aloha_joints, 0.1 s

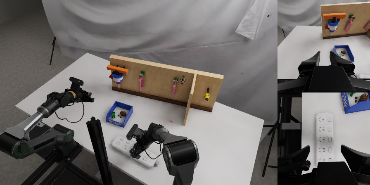R joints 31 94 -45 31 33 -68, 167 -26 69, -1 40 -92, 100 1 -1, 99. L joints 8 37 -24 2 29 -1, 224 333 212, 81 11 -58, 13 -99 -1, 31. Camera -314 -331 1018, 60 38 -70, 53 -85 0
[0.148, 0.645, -0.426, 0.030, 0.499, -0.012, 0.31, 0.536, 1.633, -0.778, 0.537, 0.577, -1.178, 1.00]

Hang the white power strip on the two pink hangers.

[0.148, 0.655, -0.425, 0.021, 0.488, -0.013, 0.32, 0.536, 1.633, -0.778, 0.537, 0.577, -1.178, 1.00]
